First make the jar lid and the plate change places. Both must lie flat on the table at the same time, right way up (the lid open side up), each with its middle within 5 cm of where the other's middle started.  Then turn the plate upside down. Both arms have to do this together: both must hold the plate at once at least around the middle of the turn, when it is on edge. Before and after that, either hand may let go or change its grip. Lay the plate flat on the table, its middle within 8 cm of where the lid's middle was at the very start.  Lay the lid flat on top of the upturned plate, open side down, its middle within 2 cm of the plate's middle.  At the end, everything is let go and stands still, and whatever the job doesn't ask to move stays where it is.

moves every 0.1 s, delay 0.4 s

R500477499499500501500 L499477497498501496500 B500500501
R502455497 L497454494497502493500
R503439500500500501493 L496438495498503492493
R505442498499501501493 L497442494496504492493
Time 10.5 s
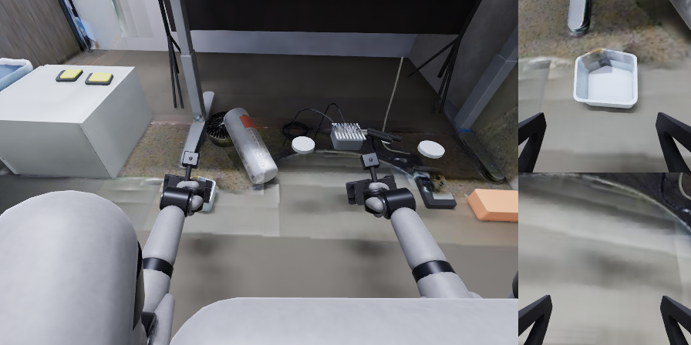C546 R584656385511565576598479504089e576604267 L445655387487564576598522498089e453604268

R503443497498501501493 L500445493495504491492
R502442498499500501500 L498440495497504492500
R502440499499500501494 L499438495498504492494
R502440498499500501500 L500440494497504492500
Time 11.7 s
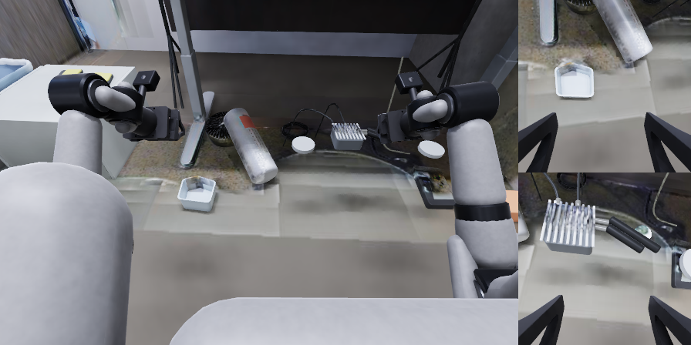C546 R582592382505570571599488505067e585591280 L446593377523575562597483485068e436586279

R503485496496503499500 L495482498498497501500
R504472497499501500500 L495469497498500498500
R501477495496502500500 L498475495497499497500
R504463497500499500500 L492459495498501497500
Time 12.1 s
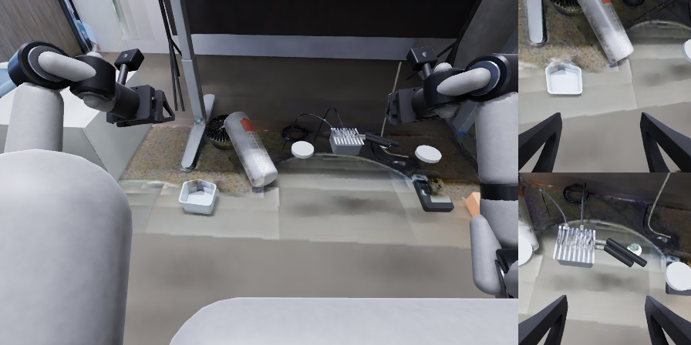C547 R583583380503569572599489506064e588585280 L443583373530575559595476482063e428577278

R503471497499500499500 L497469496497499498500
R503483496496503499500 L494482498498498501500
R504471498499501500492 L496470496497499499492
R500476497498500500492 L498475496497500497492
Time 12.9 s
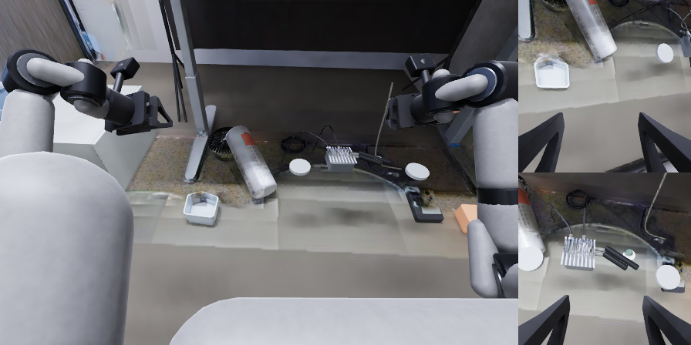C546 R584586380503571571600491504055e588586281 L444585372538575554592466482055e427575278

R504471497499501500500 L497468497499501497500e485456492
R503483497497503499500 L496482499e483457487
R503471498499500499500 L497471496498501497500
R500476495496501500500 L500475494497501496500
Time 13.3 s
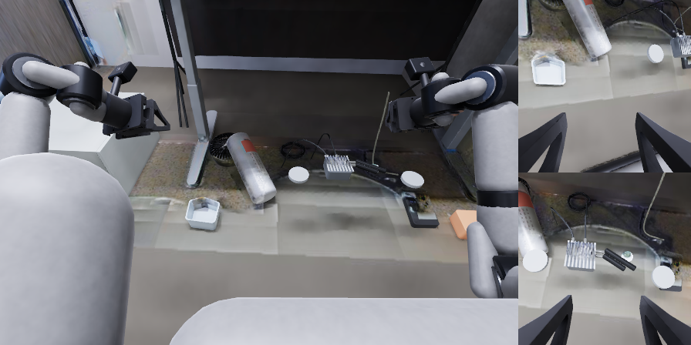C546 R585584382502572570600492506055e590582282 L444582371541575552591462483055e426570277

R506462497500499500493 L497458496498501496492
R502471497499500500493 L497468498499501497492e487452493
R503482497496504499500 L497480500500500499495e484453488
R503471498499500500500 L497468496498501497500
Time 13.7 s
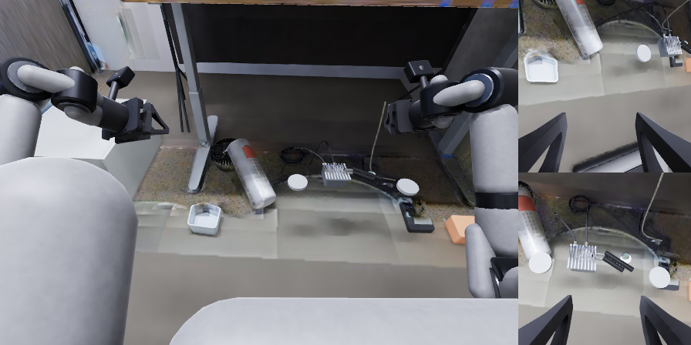C546 R584588379503572569600492504055e588586280 L442587369544575550590459483055e420568273

R500477496498500501500 L500474494497502497500
R504483496497503499500 L499482498e492459492
R502471497499500500500 L499468497499501496500e488449493
R500477495496501500500 L498473495498501497500
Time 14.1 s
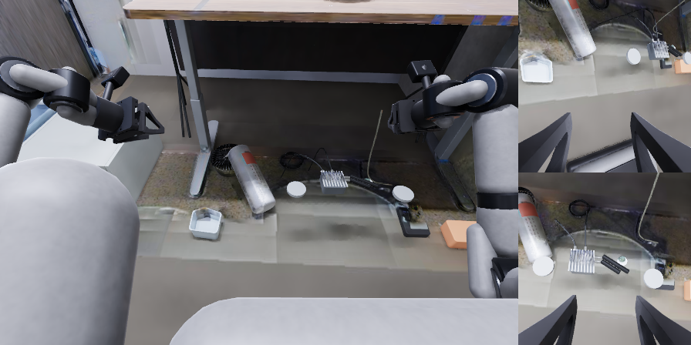C547 R587590377501573568600494505048e592586277 L444588364547574549588454484047e421564266

R505463497500499500500 L497456496498502495500
R504471497499501499500 L499467498499501496500
R504482496496503499500 L501479499e493457494
R503471497499500500493 L501469496499502496493e491448494
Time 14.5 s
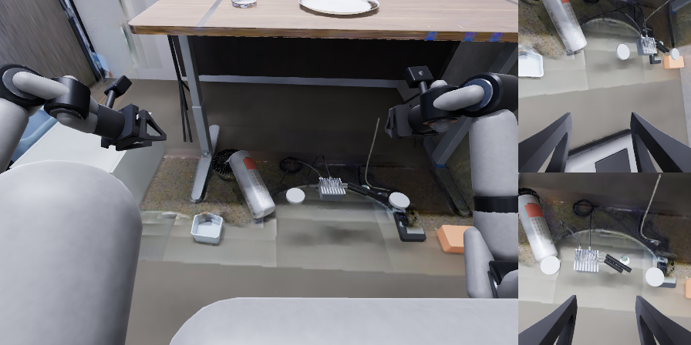C547 R583595375500574568600495505048e588590276 L441594362550573546586451484047e415564264

R501476496498500500493 L498474493497502497493
R503484497497503499500 L497478499500501498495
R503472497499501500500 L499466497499501496500
R500477495497501500500 L501472497498501495500
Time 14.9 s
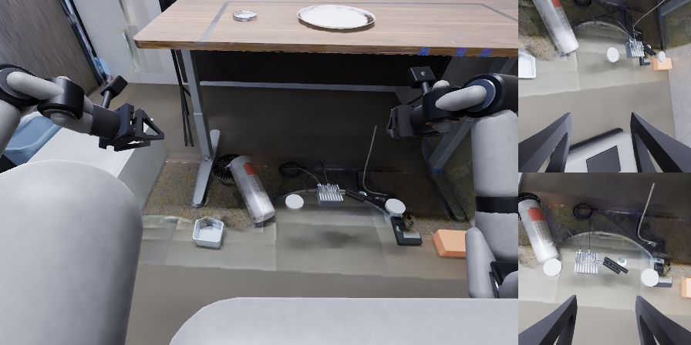C545 R585595379500574567600496504045e589589280 L443594366555572543583446484045e414560269

R505463497500499500500 L500460495497502494500e495451500
R503472497499500500500 L499468497499502496500e495453499
R503483496496503499500 L497475502
R503470497499500499500 L498465499500501497500
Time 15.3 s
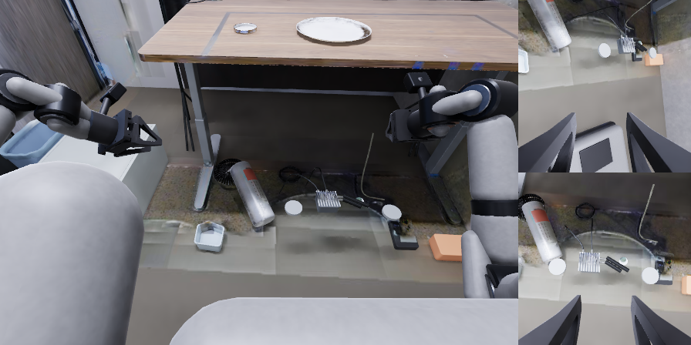C546 R586593375500575566600497503041e589587276 L442591361558570541580443484040e414553264

R500475495496501500500 L502471496498501495500
R506463497500499500493 L501459494497502494492
R503471498499501500493 L500468496498502496492e498458500
R503482496496503499500 L500479499e499463499
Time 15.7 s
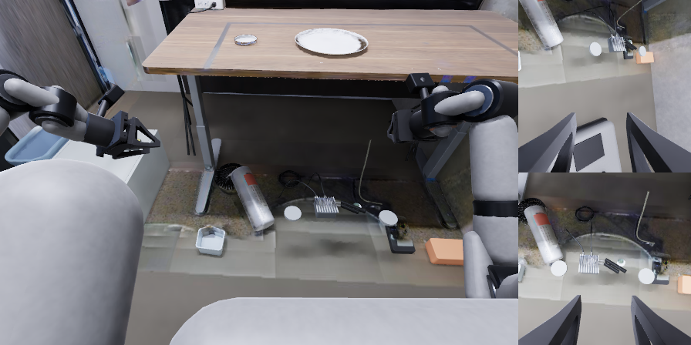C546 R584596377500576565600498503041e586589278 L439594364562568539578439483040e410552268

R502471497499500500500 L498467498499501496500
R501477496498500500500 L498470497499501496500
R503484496496503499500 L500481499
R503472497499500499492 L500468497498501496492
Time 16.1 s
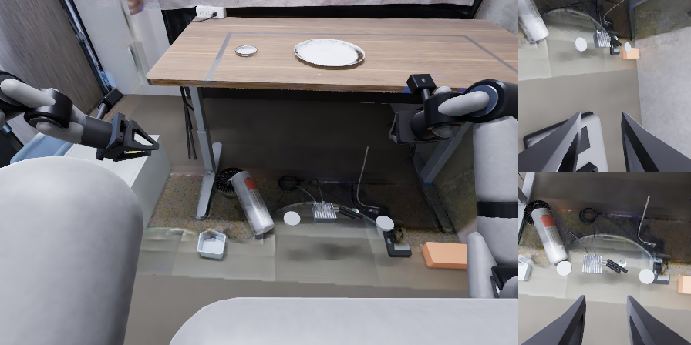C546 R583595377499576565600499503033e586587278 L438594361566566536574435484032e409549266

R501476495496501500492 L502472496498501495492e500463501
R504463497500499500500 L500457495498502494495e498454502
R502471497499501500500 L500465498500502495500
R503483496496503499500 L496476502
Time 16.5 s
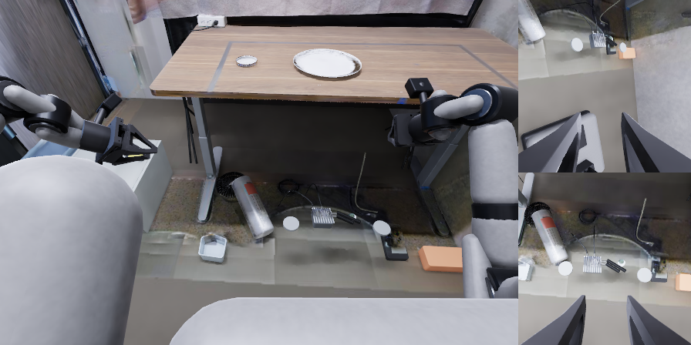C546 R584600376499577564600500502030e585590277 L438598360569564533571432485029e409550267

R503471497499500500500 L498466498499501496500
R500475495496501500500 L502472496498501495500
R505463497500499500500 L500459495497502494500
R502471497499500500500 L500468497498501496500e500461503
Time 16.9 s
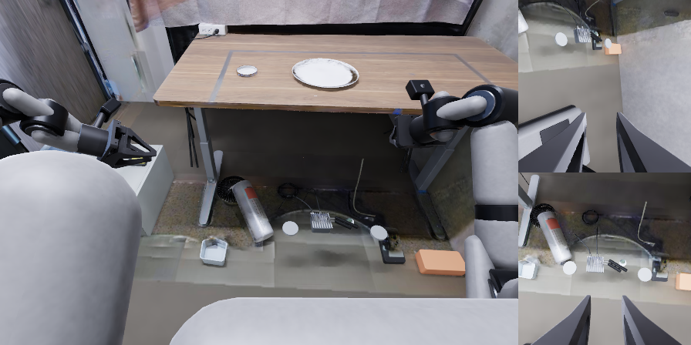C546 R579600377499577564600500501025e581590278 L432598361572562531568428484024e404548269

R503483496496503499500 L500478501e501466502
R502492497496503498500 L500488502
R500499496497502499500 L499491501
R501499497 L502495500
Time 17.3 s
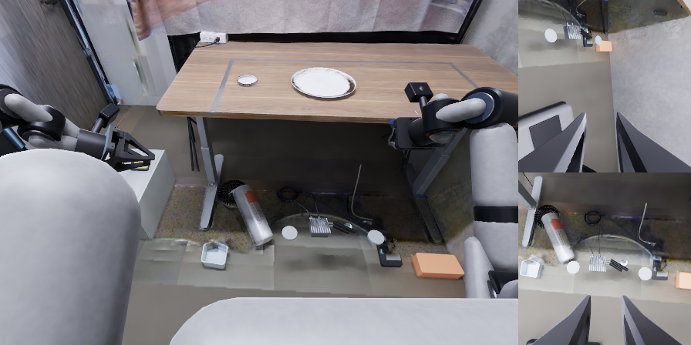C546 R584599376496578563600502504025e586589277 L438597356576558528563423488024e411547266

R502500497 L502499499
R503501498
R503501497
R502500498
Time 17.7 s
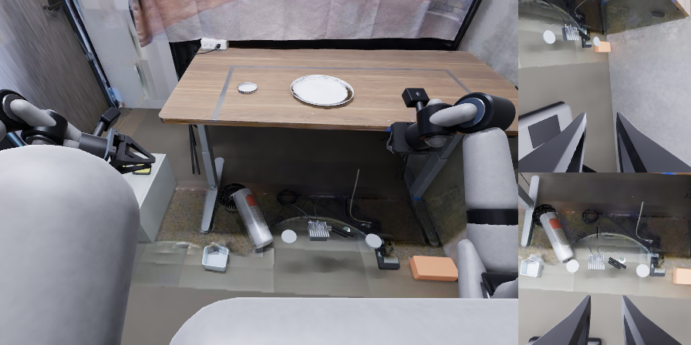C547 R586609375499579561600502500025e586596276 L439606357576558528563424487024e412553268

hold
R501499500
hold
hold
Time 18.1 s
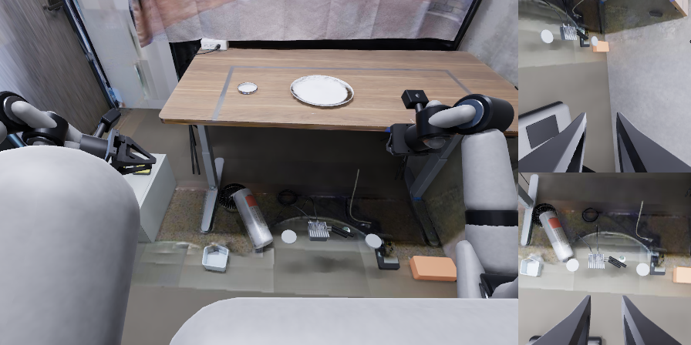C547 R586610374499580561600501500025e586597276 L440606357577557528562423487024e412553268

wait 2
B505498501
B509497503
B514495504
B517494504
B518494504
B518494504
B518494504
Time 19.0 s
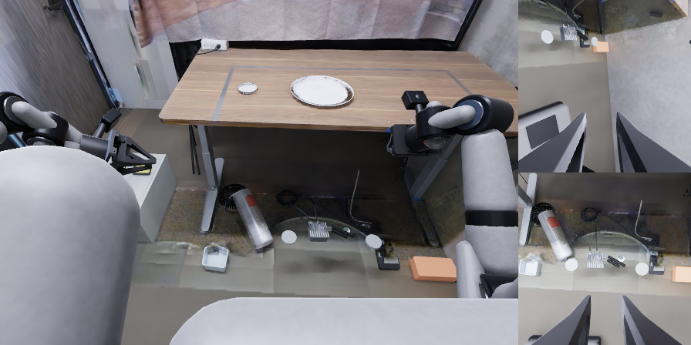C547 R586610375499580561600501500025e586597277 L440607357577557528562423487024e412553269

B518493505
B518493505
B518493504
B518494504
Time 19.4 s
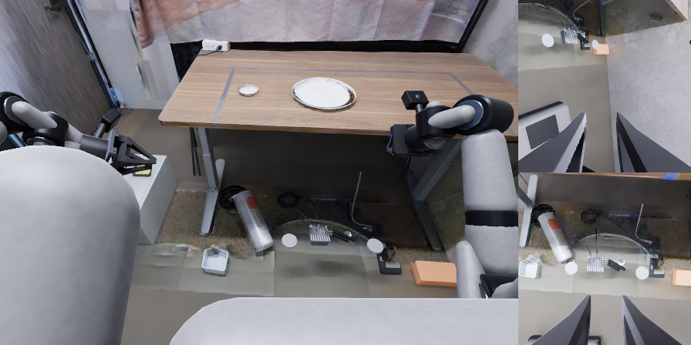C546 R586606373500580561600501498025e584593275 L439603358577557527562423486024e410550269

B518494504
B518494505
B518494505
B518493505
